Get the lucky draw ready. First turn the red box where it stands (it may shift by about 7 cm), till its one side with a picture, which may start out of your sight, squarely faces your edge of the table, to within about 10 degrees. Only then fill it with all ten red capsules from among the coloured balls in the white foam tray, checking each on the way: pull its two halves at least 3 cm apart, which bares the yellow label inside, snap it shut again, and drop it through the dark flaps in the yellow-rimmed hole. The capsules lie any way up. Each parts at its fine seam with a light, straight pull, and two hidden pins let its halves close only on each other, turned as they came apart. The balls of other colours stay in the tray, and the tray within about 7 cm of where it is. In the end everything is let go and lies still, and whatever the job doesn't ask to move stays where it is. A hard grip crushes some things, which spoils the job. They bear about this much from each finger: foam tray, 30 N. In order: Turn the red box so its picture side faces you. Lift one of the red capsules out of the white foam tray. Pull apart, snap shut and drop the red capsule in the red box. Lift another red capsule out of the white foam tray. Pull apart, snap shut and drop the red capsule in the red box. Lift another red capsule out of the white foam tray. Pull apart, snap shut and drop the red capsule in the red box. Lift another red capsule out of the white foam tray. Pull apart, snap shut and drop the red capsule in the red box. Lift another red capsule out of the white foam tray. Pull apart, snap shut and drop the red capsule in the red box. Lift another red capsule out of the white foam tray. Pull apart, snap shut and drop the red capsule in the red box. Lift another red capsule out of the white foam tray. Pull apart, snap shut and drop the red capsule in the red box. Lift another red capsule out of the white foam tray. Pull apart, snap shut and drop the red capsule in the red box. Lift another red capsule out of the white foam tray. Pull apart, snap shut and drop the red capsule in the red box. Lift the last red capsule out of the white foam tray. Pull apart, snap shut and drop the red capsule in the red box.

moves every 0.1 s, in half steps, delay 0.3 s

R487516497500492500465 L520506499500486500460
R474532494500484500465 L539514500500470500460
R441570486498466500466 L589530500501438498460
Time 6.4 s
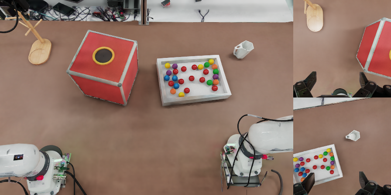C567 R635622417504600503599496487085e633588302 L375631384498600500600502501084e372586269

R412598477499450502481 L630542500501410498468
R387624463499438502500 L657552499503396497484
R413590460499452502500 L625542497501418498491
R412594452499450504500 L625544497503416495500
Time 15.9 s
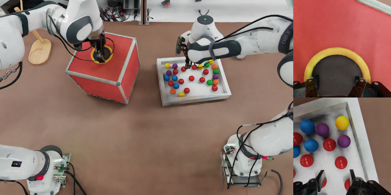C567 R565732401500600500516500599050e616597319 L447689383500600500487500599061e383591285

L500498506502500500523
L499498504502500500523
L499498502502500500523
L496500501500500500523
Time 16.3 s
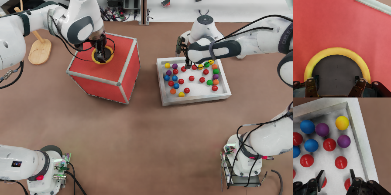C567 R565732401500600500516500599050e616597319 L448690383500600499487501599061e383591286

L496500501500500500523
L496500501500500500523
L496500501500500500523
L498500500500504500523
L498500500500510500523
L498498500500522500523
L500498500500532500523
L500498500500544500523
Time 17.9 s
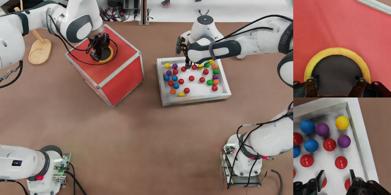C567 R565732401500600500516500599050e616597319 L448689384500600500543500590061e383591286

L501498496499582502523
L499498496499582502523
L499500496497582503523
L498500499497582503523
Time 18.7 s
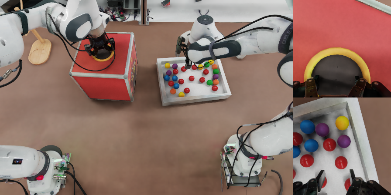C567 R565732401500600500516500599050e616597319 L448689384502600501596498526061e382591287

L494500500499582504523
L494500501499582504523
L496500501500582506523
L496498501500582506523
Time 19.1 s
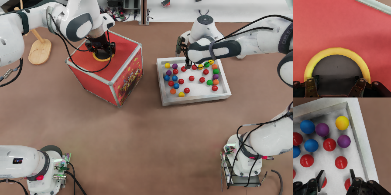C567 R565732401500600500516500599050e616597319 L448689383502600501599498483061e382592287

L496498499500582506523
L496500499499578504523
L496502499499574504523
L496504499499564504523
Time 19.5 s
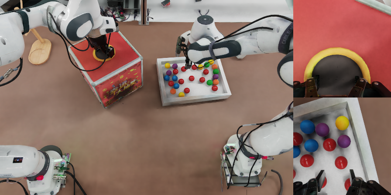C567 R565732401500600500516500599050e616597319 L448689384502600501582499443061e382592288

L496508499499556504523
L496512499499544504523
L496514499499534504523
L496518499499522504523
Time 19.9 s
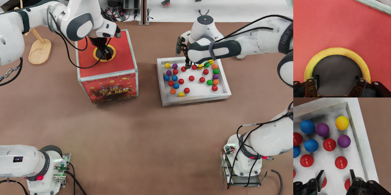C567 R565732401500600500516500599050e616597319 L448689384502600501556499417061e381592288

L496522501499514504523
L496522501501508504523
L498524500501504504523
L498524499501502504523
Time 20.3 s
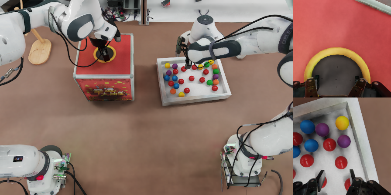C567 R565732401500600500516500599050e616597319 L448690383502600500541499409061e381592289

L498526499501502504523
L500526498501502504523
L499526496501502504523
L499522496501502504523
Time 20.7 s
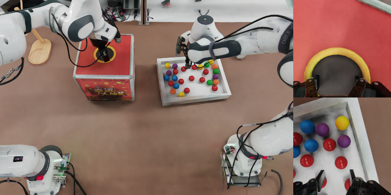C567 R565732401500600500516500599050e616597319 L448692384502600500540499408061e381593290

L499520494501502504523
L499518494501500504523
L499518494501500504523
L499518494500500502523
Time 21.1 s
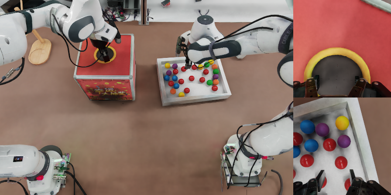C567 R565732401500600500516500599050e616597319 L448693384502600500539499408061e381593291

L499516494499498502523
L499514494498498500523
L499514494498498500523
L497512497498498500523
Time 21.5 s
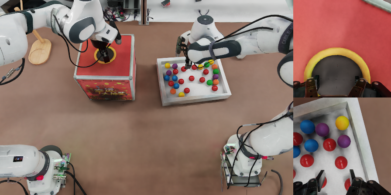C567 R565732401500600500516500599050e616597319 L448693384500600501539501408061e381593291

L497512497498500500523
L497512497498500500523
L497512497498500500523
L497512497498500500523
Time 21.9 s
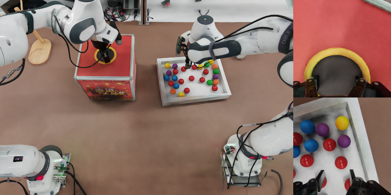C567 R565732401500600500516500599050e616597319 L448693384500600501539501408061e381593291

L498510499498500500523
L498510499498500500523
L498510499498500500523
L498510499498500500523
L498510499498500500523
L498510499498500500523
L498510499498500500483
L498510499498500500483
L498510499498500500483
L498510499
L498506500498500499494
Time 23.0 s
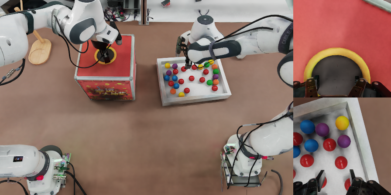C567 R565732401500600500516500599050e616597319 L448694384500600501539501408061e381593291

L501494504
L501492504
L501492504
L501492504
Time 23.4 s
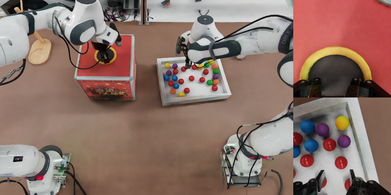C567 R565732401500600500516500599050e616597319 L448696383500600500539500408043e381593291

L501492504
L502494501
L502494501
L504496499
L503496497
L503498495
L503498495
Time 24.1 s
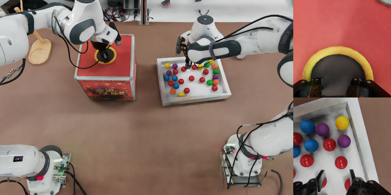C567 R565732401500600500516500599050e616597319 L447695384500600500540500408043e381593291

L503500495
L501500496
L501500496
hold
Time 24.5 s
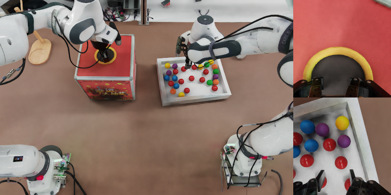C567 R565732401500600500516500599050e616597319 L448695384501600500539500408043e381593291

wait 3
R499508502 L501490498500500502508
R499516502 L501482498500500502508
R498536507 L502460500500500502507
R499554511 L502442500
R499566513 L501428498
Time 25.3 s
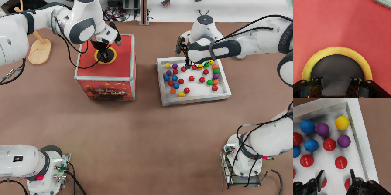C567 R565732401500600500516500599050e616597319 L448695384501600499539499408047e381593291

R502570514 L499420496
R503562514 L497430495
R504554516 L496442493
R504540517 L496464493
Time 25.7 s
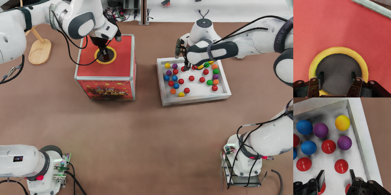C567 R564738401499600499517501599050e616599322 L448688384501600498539498408051e381593291

R502528518 L496480493
R502518518 L496490493
R501510518 L494492493
R501506518 L494492493
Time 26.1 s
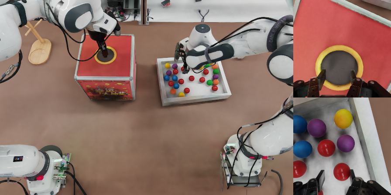C567 R565746401498600498517502599050e615602326 L448681384501600499539499408051e381592289

R502504518 L494492493
R502506518 L495492495
R502506518 L497496495
R500506515 L497500495
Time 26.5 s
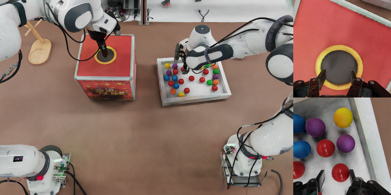C567 R564747401498600498517502599050e614603327 L448681384500600499539499408051e381592289

R498506509 L497504497
R497504503 L498506499
L500504500
hold
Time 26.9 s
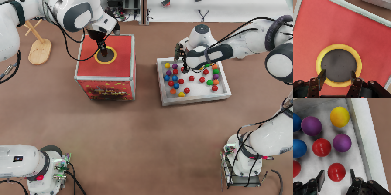C567 R565747403499600500515500599050e614603328 L448679384500600500539500408051e381592288

R501496498 L501500504
R503496497 L501500504
R505496497 L501500504
R503496497 L501500504
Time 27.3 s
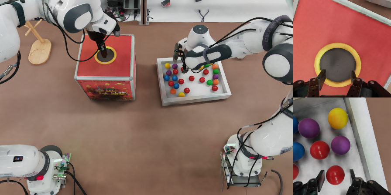C567 R564748403500600500516500599050e613604329 L448680383499600499539499408051e381592287

R503496497 L501500504
R501496498 L501500504
R501496498
R501496498
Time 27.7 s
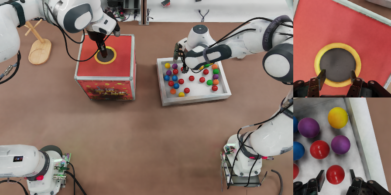C567 R565748403500600500516500599050e613604329 L448680383499600499539500408051e381592287

R501496498
R501496498500500500460
R501496498500500500460
R501496498500498500460
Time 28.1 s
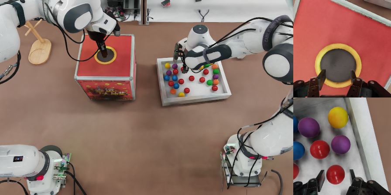C567 R565748403500600500516500599050e613604329 L448680383500600500539500408051e381592287

R501494498500498500465 L500500500
R501496498500500500465
R501496498500500500465
R500482498 L500486500
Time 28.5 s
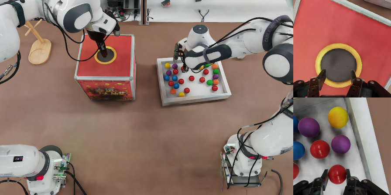C567 R565748403500600500516500599036e613604329 L448680384500600500539500408051e381592287

R500470498 L500474500
R497434495 L501442498
R494402491499498504490 L501414496500500498500
R477378473500498508490 L505404478500502494500
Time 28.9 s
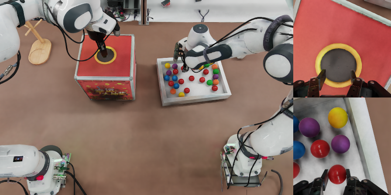C567 R565747403501600500516500599036e613604328 L448680384500600500539500408051e381592287

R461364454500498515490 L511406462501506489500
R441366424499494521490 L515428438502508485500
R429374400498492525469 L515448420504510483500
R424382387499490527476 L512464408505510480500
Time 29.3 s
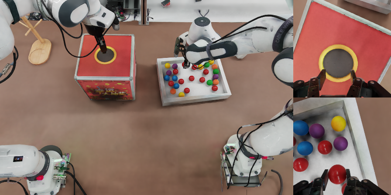C567 R563733403501600501517499599034e615598321 L450670383503600501540500408051e382590283

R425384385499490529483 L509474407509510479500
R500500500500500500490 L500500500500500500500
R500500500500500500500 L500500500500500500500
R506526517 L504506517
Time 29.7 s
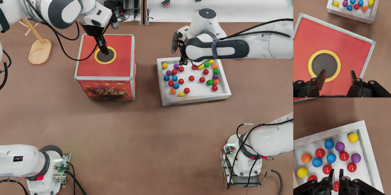C567 R551713391489599500514501599006e618591306 L456660372516599501535495406051e382587272

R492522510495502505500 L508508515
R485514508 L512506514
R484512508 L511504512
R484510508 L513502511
